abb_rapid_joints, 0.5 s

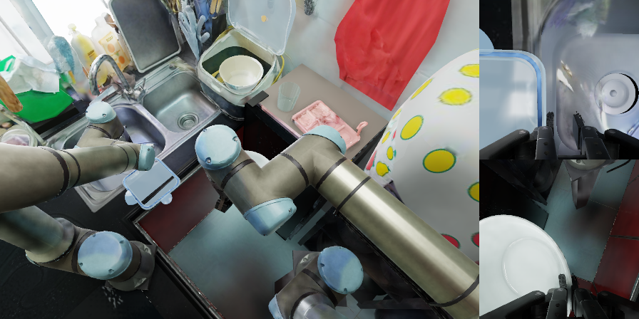R joints 133 -117 119 -95 -98 -23, 161 -22 281, 11 -7 -99, -91 39 -13, 6. L joints 83 -85 139 -144 -91 35, 375 388 17, -1 0 -100, 66 75 0, 24. Camera -107 -45 970, 48 2 -88, 6 -100 1
T_ROB_R: MoveAbsJ [133.0,-116.5,119.0,-95.1,-97.9,-23.5], vmax, fine, tool0;
T_ROB_R: g_MoveTo 6.1;
T_ROB_L: MoveAbsJ [82.6,-85.5,139.4,-144.0,-90.7,34.7], vmax, fine, tool0;
T_ROB_L: g_MoveTo 24.0;

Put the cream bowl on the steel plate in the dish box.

T_ROB_R: g_MoveTo 0.0;
T_ROB_L: MoveAbsJ [83.3,-87.5,137.7,-140.4,-90.7,35.4], vmax, fine, tool0;
T_ROB_L: g_MoveTo 24.3;
